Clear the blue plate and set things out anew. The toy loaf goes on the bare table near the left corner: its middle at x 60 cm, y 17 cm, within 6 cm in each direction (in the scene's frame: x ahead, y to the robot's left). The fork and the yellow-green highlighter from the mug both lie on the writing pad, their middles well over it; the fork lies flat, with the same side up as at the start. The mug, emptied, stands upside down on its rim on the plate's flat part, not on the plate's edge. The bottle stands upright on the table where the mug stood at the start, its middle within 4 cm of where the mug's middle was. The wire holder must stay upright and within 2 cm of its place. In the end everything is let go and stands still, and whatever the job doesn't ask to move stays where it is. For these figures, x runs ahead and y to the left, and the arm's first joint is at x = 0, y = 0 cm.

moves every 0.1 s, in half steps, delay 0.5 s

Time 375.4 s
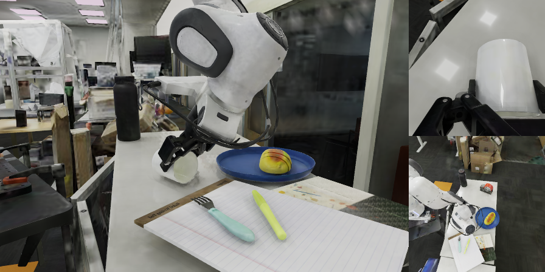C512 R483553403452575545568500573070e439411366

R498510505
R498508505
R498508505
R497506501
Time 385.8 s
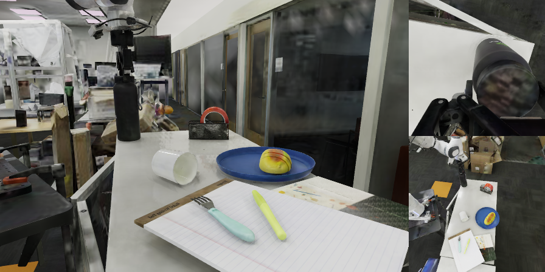C512 R429511502499600499457500590067e399389402

R500466500
R500446500
R500440500
R499438497
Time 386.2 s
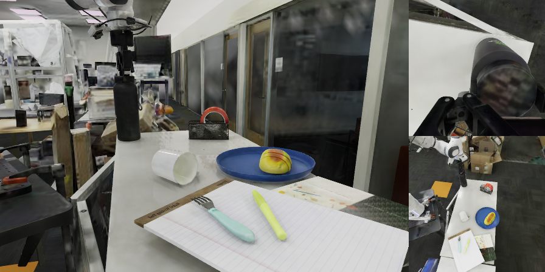C512 R429511502500600499456501590067e398389402

R495448496
R492460494
R489470495
R489474495
R489474495
R489474495
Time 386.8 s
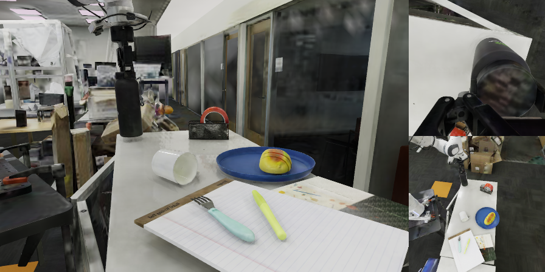C512 R431507503502600500457501590067e397388401

R493476497
R495482498
R498490499
hold
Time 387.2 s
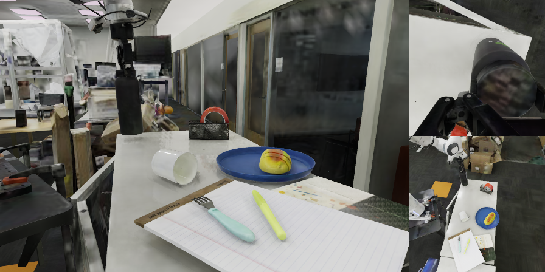C512 R431506503502600500457501590067e396387400

R503504499
R503506499
R502506501
R514504493
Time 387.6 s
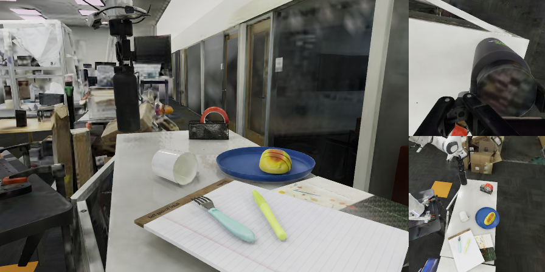C512 R429502503501600500457501590067e395386399

R524504485
R549502469
R566502455
R567500453
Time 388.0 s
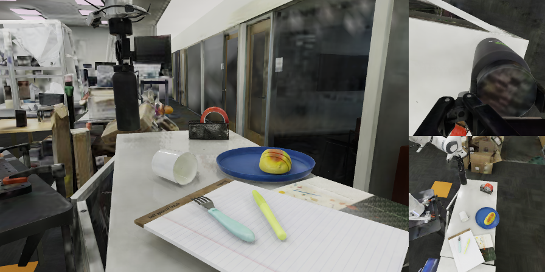C512 R429502502501600499456501590067e395386399

R570498446
R569496443
R572494440
R552494453
R553494454
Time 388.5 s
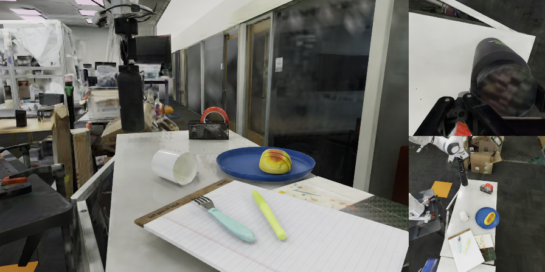C512 R437503498499600499456500590067e396386398

R557496451
R566496444
R551498455
R554498452
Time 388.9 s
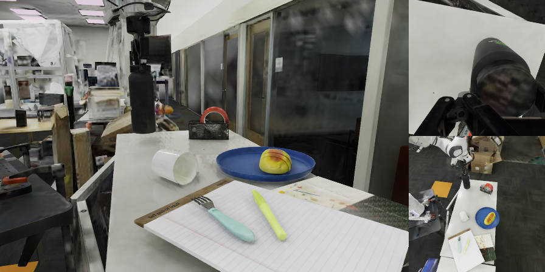C512 R449502491499600499457500590067e398386396

R557498451
R567498447
R552498457
R556498457
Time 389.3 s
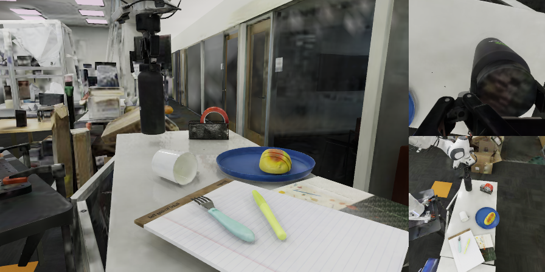C512 R458502485499600499457500590067e399385394

R562496460
R573496454
R558496467
R562498464
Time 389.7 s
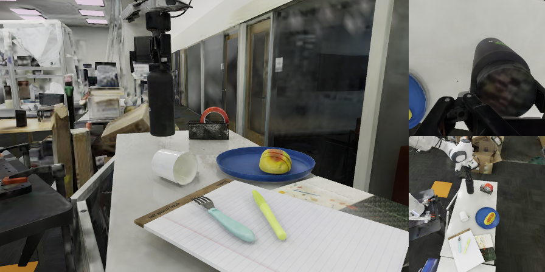C512 R467502477499600499457501590067e400385392

R566502466
R575504459
R560506472
R566510470
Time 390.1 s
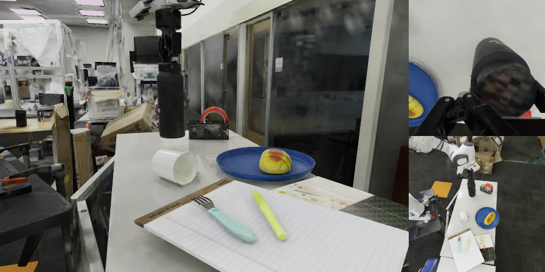C512 R475501470500600499457501590067e402385390

R569512467
R575512463
R560512472
R551528479
